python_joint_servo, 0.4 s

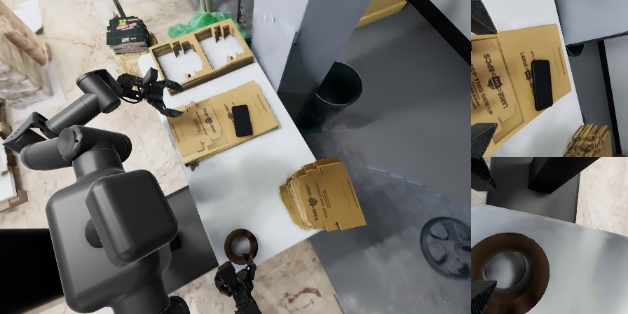R joints 54 -52 -20 -144 13 17 70, 172 -215 86, -6 47 -88, 99 13 0, 108. L joints 58 24 59 -136 33 32 -46, 264 441 197, 75 -31 -58, -38 -93 0, 108. Camera 242 -102 1030, 12 27 -96, 91 -42 0
right.servo_j([0.949, -0.909, -0.343, -2.518, 0.234, 0.302, 1.227])
right.gripper.move(0.108)
left.servo_j([1.015, 0.413, 1.025, -2.377, 0.582, 0.563, -0.808])
left.gripper.move(0.108)

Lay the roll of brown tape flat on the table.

right.servo_j([0.958, -0.915, -0.340, -2.518, 0.240, 0.301, 1.225])
